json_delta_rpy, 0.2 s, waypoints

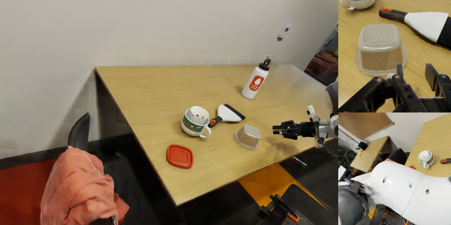R 383 -500 95, 76 42 -50, 47 -88 -2, 36. Camera 278 624 683, 45 -68 -58, -67 -68 28

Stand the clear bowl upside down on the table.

{"arm": {"position": {"x": 0.2, "y": -2.2, "z": -0.5}, "rotation": {"roll": -0.3, "pitch": 0.0, "yaw": -0.3}}}
